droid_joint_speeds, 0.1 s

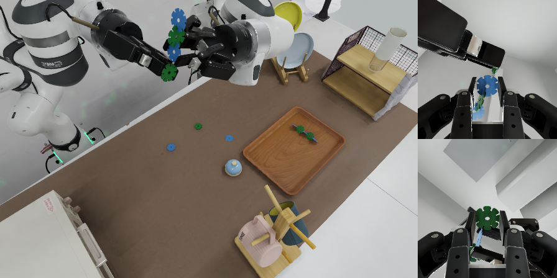R joints 40 -28 -13 -117 -103 154 -129, 558 -204 638, 100 5 5, 0 71 -71, 32. L joints -34 25 -14 -62 -110 130 -95, 567 -181 668, 5 -93 38, 95 -8 -30, 32. Camera 877 -376 957, -42 36 -83, 65 76 -1

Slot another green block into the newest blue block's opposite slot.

[0.00, 0.00, 0.00, 0.00, 0.00, 0.00, 0.00, 1.00, -0.01, 0.01, 0.00, -0.01, -0.01, 0.00, 0.02, 1.00]
